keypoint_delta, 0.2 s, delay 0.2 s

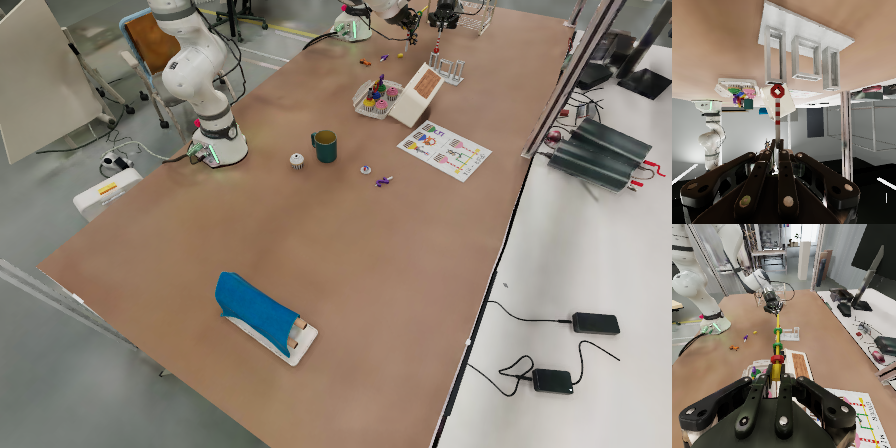R 210 492 1132, 45 63 63, 82 0 -58, 17. L 423 664 1495, -28 17 -95, 96 -2 -28, 7. Camera 858, -2 81 59, 100 3 0

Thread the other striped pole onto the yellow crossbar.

R500500500514500490487500509 L493448501488500503502499500
